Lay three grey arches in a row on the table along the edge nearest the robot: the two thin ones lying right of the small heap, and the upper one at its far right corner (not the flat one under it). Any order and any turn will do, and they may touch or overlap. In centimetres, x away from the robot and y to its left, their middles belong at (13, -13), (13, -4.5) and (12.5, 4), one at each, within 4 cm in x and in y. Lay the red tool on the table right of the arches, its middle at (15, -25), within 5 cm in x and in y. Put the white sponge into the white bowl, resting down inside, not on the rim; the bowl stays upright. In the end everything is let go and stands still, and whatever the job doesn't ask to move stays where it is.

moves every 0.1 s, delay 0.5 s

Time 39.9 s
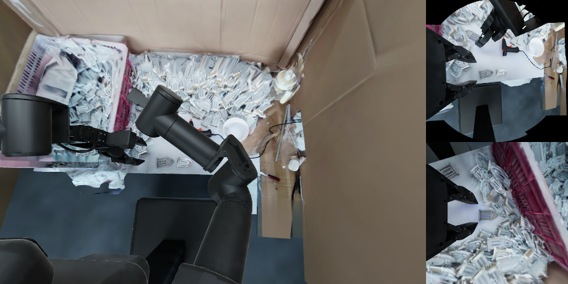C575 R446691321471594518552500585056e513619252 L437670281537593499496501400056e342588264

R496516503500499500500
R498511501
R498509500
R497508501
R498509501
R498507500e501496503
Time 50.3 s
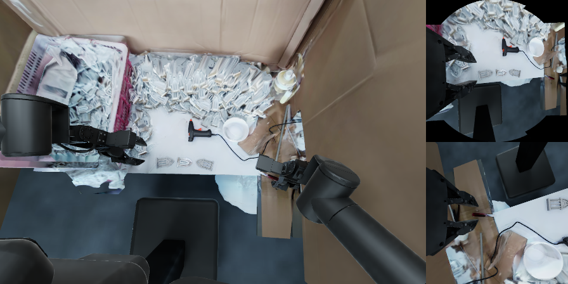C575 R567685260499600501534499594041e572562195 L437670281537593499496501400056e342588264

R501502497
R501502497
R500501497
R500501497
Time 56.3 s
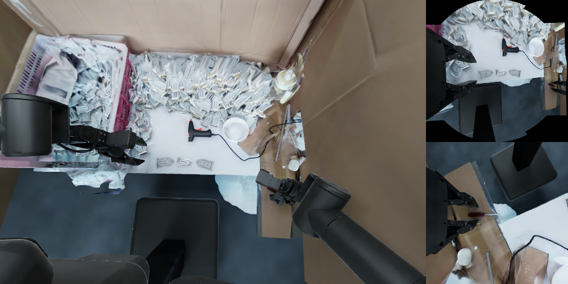C575 R568697247500600500545500589036e572564195 L437670281537593499496501400056e342588264

R501502500500501500474
R501499500500500500484
R501499500500500500484
R501499500500500500484
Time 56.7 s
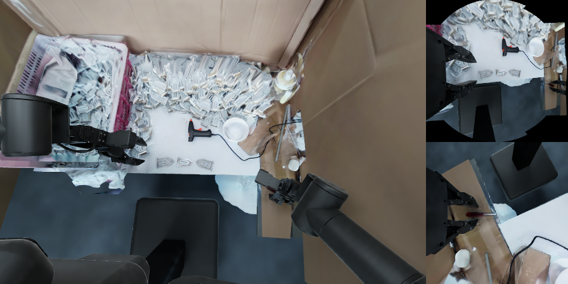C575 R568699247500600500545500589036e572565195 L437670281537593499496501400056e342588264

hold
hold
R498484499
R496467497
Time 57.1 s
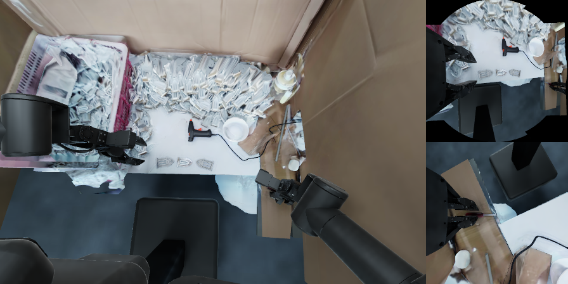C575 R568700247500600500546500589016e572565195 L437670281537593499496501400056e342588264

R486459506501502499490
R475459513501504499490
R466474520501505500490
R468489524502506500490
R464498525502505501490
R477498518501503501490
R477498518501503501490
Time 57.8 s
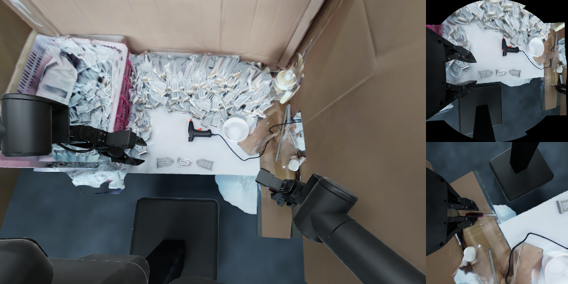C575 R565688246500600499549501587016e571558193 L437670281537593499496501400056e342588264

R474498520501506499490
R465498525502505500490
R476498519502502501490
R478498518501503501490
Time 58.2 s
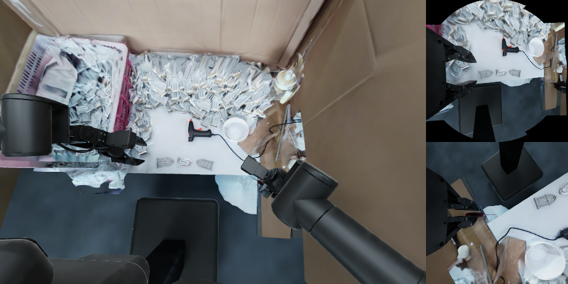C575 R552683253500600499556500583016e572564196 L437670281537593499496501400056e342588264

R476499519501506500490
R466498526502506501490
R479498518501504500490
R479502519501504500490
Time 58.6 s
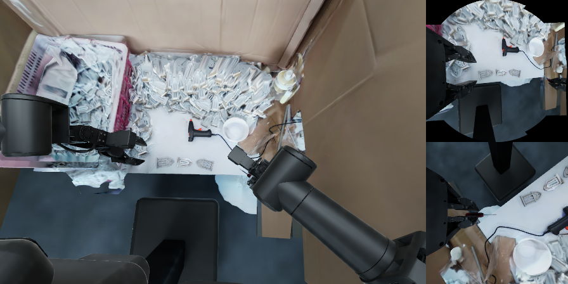C575 R542683259500600500562500579016e572574203 L437670281537593499496501400056e342588264

R476507519501507500490
R469510521501507501490
R482506513500505501490
R492512508
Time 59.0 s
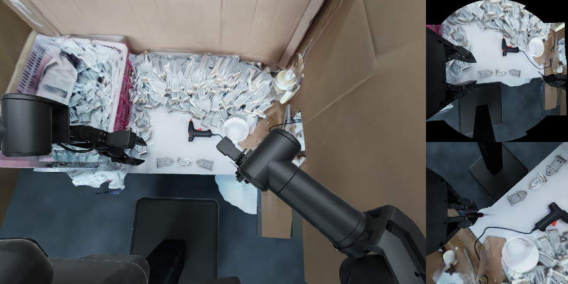C575 R534683264501600499567500574016e570583211 L437670281537593499496501400056e342588264

R498519505e498499506
R495521500e498497507
R499516501
R500508502
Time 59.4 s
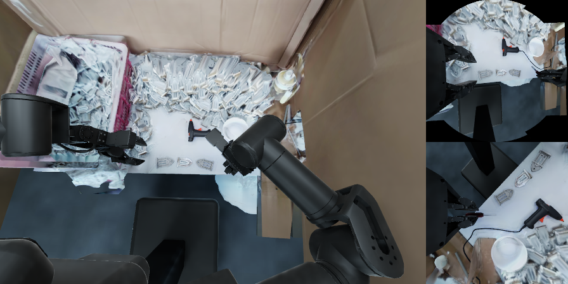C575 R523686271500600501573499568016e564595220 L437670281537593499496501400056e342588264

R499507501
R500508501
R500509499e501494504
R500508499e501492505
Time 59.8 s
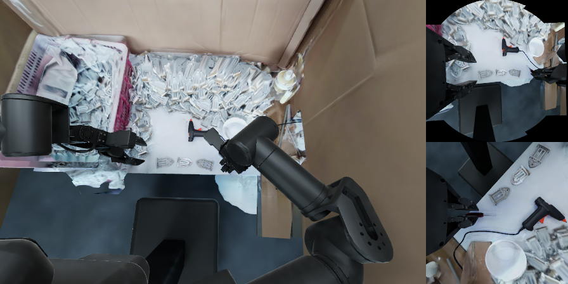C575 R521693273500600501574500567016e563597223 L437670281537593499496501400056e342588264

R504506501
R502506502
R500505501500500500522
R499504500500500500522
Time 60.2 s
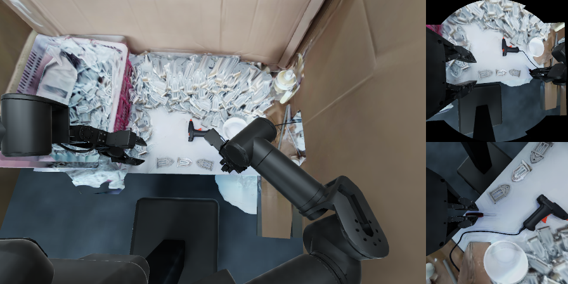C575 R522695274500600501574499567016e562597224 L437670281537593499496501400056e342588264

R500503500500500500519
R500502500500500500508e500496503
Re500496503
R502499502
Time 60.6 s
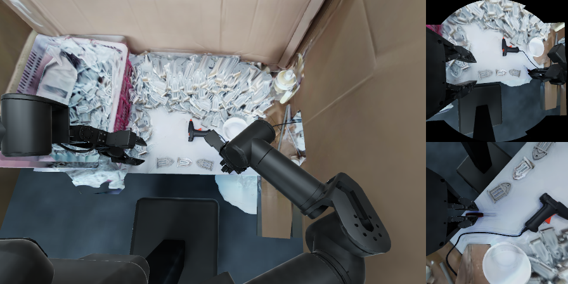C575 R522698273500600501574499567016e563596225 L437670281537593499496501400056e342588264

R502499502
hold
hold
hold
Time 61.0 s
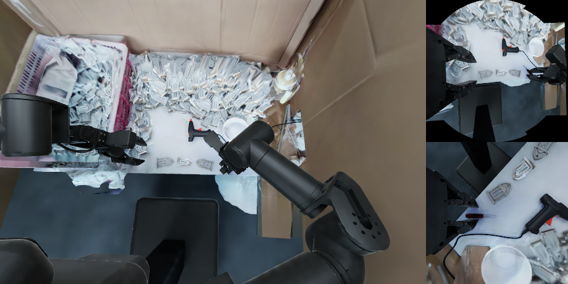C575 R521700273500600500574500567037e562595225 L437670281537593499496501400056e342588264

hold
R500483500
R500466500
R512455506501497499500
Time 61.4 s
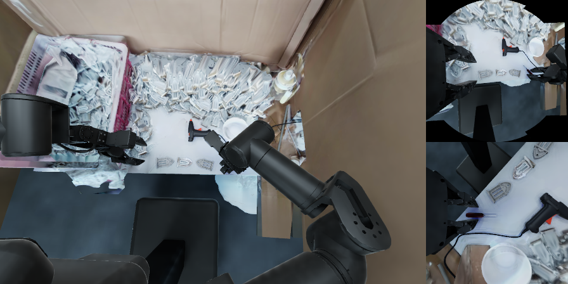C575 R522700273500600501574499567037e563594225 L437670281537593499496501400056e342588264

R524454506500494498500
R533471506500492496511
R534487505500491496511
R534497498497491496508
R522498498498494497500
R522499499498494497508
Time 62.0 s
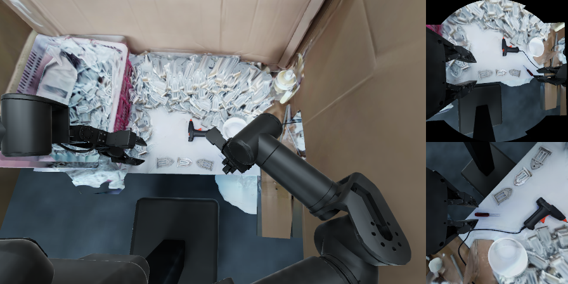C575 R523689272500600499573501568037e564590224 L437670281537593499496501400056e342588264

R530500501498492497507
R537500499498491496506
R523500497498494497500
R523500497498495498508
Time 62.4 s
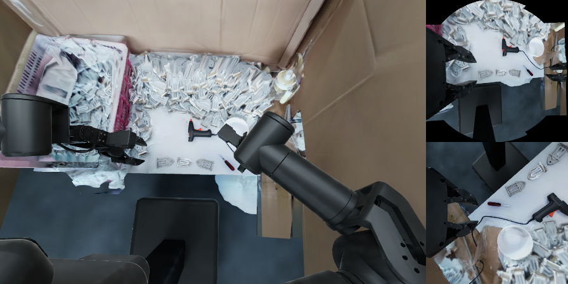C575 R539681274507600497564498577047e568582219 L437670281537593499496501400056e342588264

R530500500498492497507
R539500498497492496505
R524501498498495498500
R526501499499496497508
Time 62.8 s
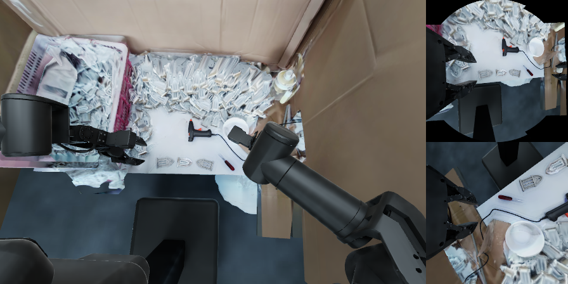C575 R550681274512599496555497583054e570579215 L437670281537593499496501400056e342588264

R531502500498493497508
R538503498497492496506
R526502498498495497500
R521505497498496498500
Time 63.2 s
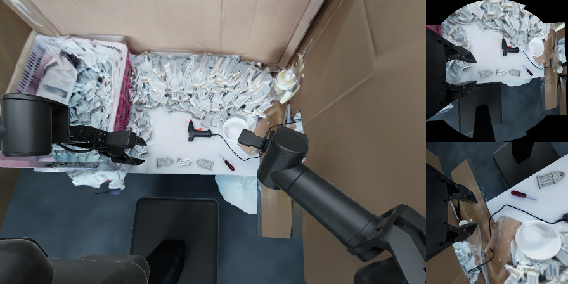C575 R561681275516599494546498589061e571577211 L437670281537593499496501400056e342588264

R521508498498494498500
R523509497498495497500
R517507497498496498500
R509504498499497499500
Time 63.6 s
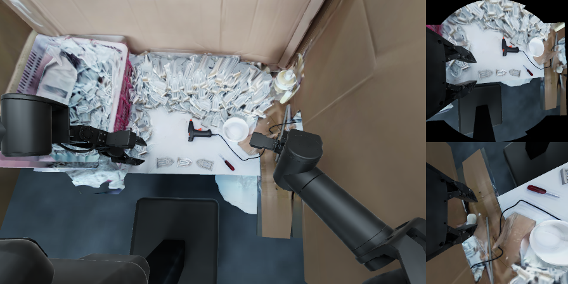C575 R574681275521598494537498593068e572576207 L437670281537593499496501400056e342588264

R507505498499498499500
R508506498499497499500
R507506499499497499500
R506506499
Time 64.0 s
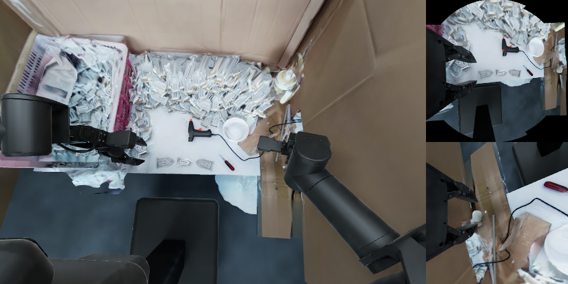C575 R582683275525597494531498595068e572576206 L437670281537593499496501400056e342588264

R503504500499499499500
R503504499499498499500
R503505499
R503504498
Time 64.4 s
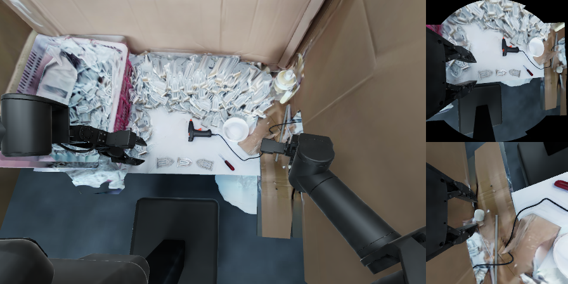C575 R586685274527596494527499596068e572577206 L437670281537593499496501400056e342588264

R502503499499499500500
R501503500
R500503499
R499502499
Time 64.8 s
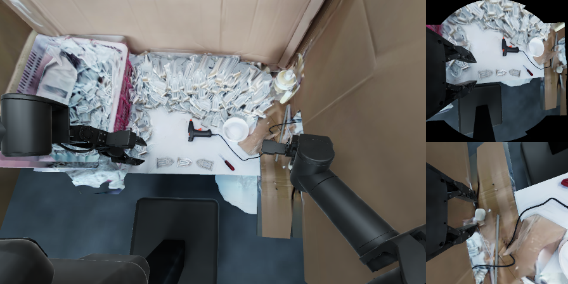C575 R588686274528596493525499597068e572577206 L437670281537593499496501400056e342588264

R498502500
R498501500
hold
hold
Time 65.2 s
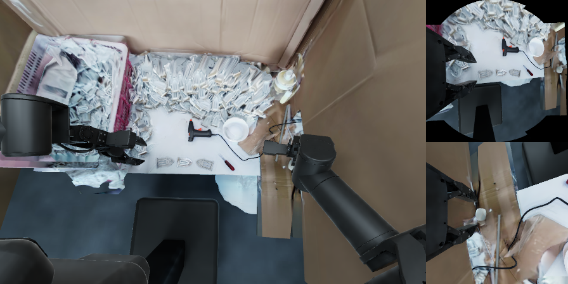C575 R589687274528596493524500597068e571577207 L437670281537593499496501400056e342588264

hold
R502510499
R505518499
R506519497
R505513498
R504510499
R503509499500499499500
R503509499
R502508499
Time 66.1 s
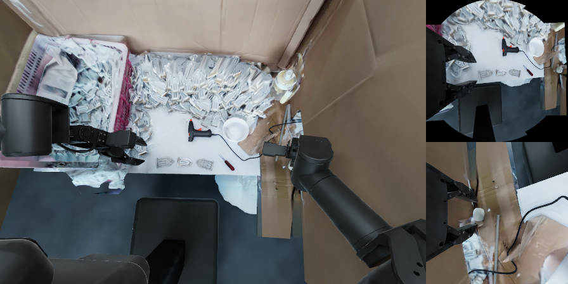C575 R590692274528596493524500597068e571579208 L437670281537593499496501400056e342588264

R502505499
R502505499
R502506500
R501505500
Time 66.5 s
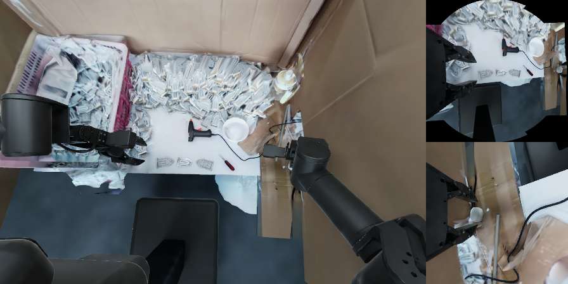C575 R592696274529596493523500597068e571580210 L437670281537593499496501400056e342588264

R501503500500500500494
R502503500500500500494
R501502500500500500487
R500501499500500500487
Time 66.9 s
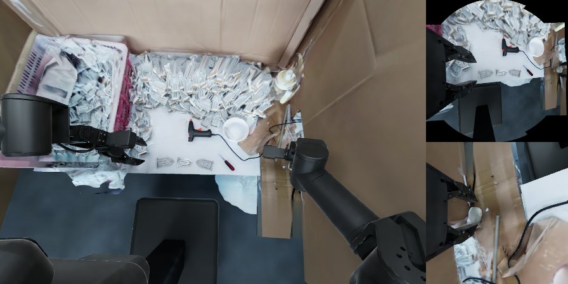C575 R592698273529595493523500597068e570581211 L437670281537593499496501400056e342588264

R500500500500500500487
R500500500500500500487
R500500500500501500487
R500500500500501500487
